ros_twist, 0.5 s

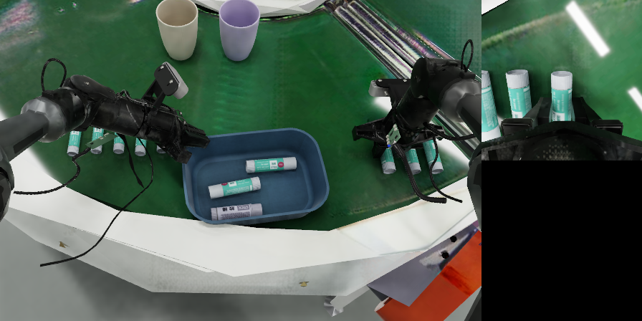R 401 -329 21, -1 1 -100, 0 100 1, 22. L 402 24 67, 10 -79 -61, 87 37 -33, 3. Camera 3 2 730, 47 -7 -88, -3 -100 6

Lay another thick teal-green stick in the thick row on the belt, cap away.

right_twist: {linear: {x: 0.000, y: -0.004, z: 0.000}, angular: {x: 0.00, y: -0.02, z: 0.00}}
right_gripper: {position: 0.017}
left_twist: {linear: {x: 0.000, y: 0.000, z: 0.000}, angular: {x: 0.00, y: 0.00, z: 0.00}}
left_gripper: {position: 0.000}
